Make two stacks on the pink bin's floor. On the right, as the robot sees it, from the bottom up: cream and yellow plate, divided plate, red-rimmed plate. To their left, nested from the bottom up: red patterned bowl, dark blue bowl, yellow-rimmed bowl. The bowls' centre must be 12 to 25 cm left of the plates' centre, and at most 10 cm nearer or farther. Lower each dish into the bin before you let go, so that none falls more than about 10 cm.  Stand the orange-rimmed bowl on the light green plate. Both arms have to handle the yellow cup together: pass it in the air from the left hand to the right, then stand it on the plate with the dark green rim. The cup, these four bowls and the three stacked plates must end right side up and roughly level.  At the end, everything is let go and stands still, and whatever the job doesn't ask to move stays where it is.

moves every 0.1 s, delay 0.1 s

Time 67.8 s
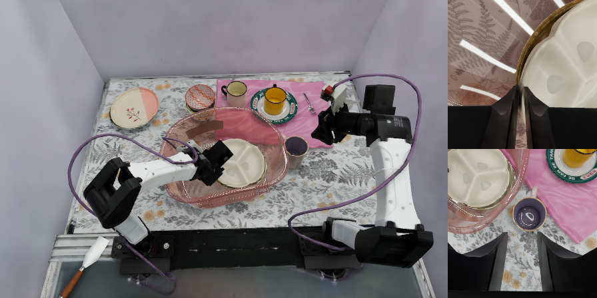C559 R562677372442559556570501571033 L484735362496589545573472562006

L500500499499500500530
L500500499499500500530
L504499502501499498526
L513494510504498494500
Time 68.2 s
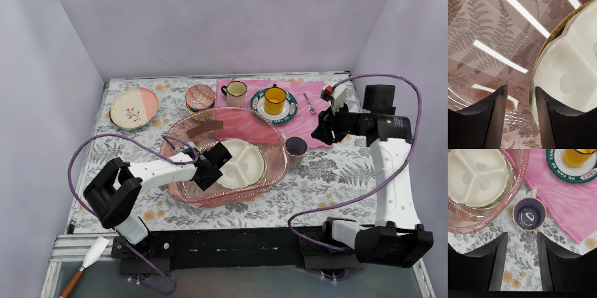C559 R562677372442559556570501571033 L481736358491591541576480562034

L514494511505497493500
L513494511505497493500
L512494510504497493500
L511494510504497494500
L509494508504498495500
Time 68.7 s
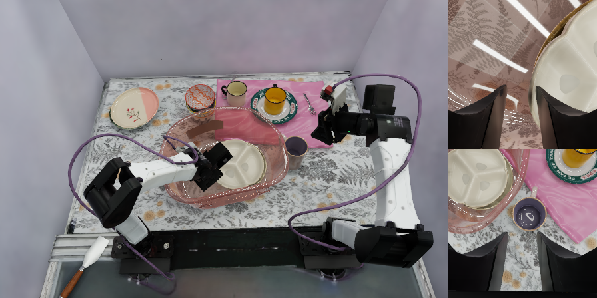C559 R562677372442559556570501571033 L481737358492591541576479562035

L502488502502498498500
L495482496500499500500
L487466494499496500500
L482450495499494499500
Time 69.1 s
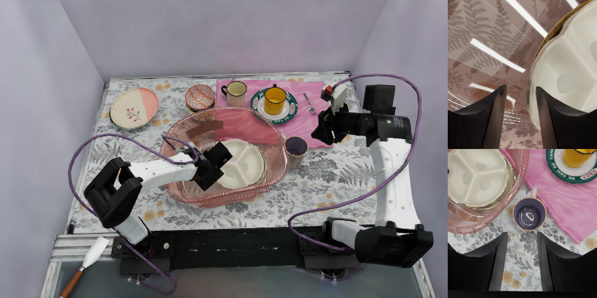C559 R562677372442559556570501571033 L481736358491591540575479563035

L478431505500488495500
L473424514499483493500
L465422521498478492500
L461424521497477493500
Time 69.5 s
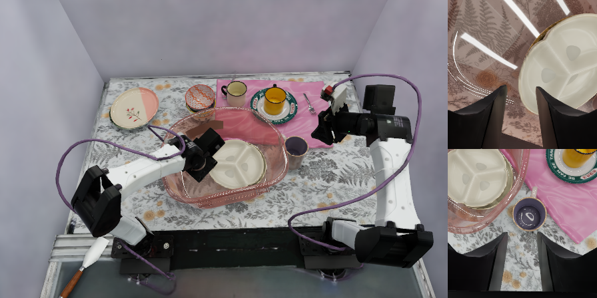C559 R562677372442559556570501571033 L477719362492591540566475571035

L454431526498474492500
L449437530499472491500
L440455537499469491500
L437469542499468491500
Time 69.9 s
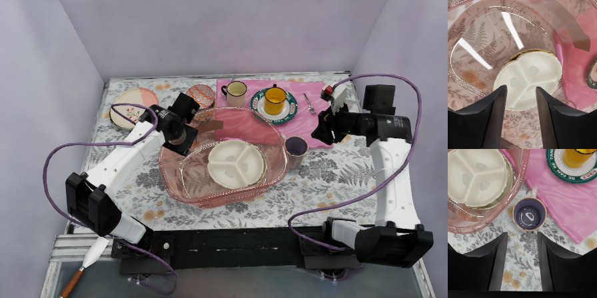C559 R562677372442559556570501571033 L463698374490592539539468586035

L435486546499469491500
L435494548500469491500
L436504547501471491500
L438511547502472491500
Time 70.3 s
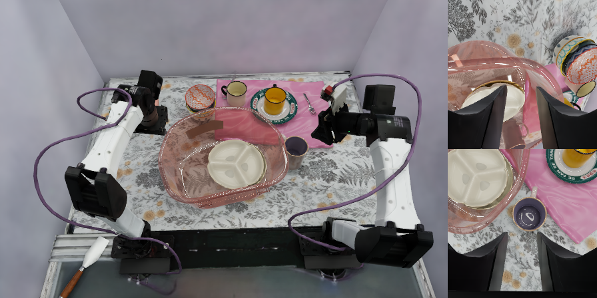C559 R562677372442559556570501571033 L441695389484593532504469595035

L445525546504475492500
L451534546506477492500
L459544544508481493500
L463554539508483494500
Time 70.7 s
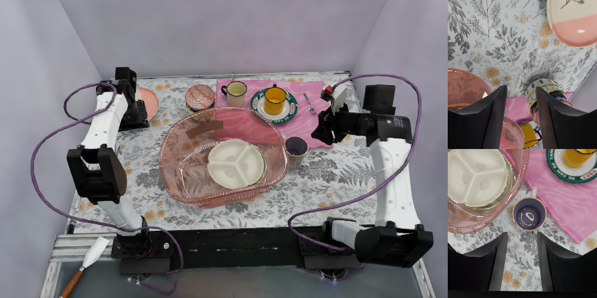C559 R562677372442559556570501571033 L422706401482595525475471592035

L471554536507487495500
L476547536507490497500
L484531534508494498500
L489520529508496499500
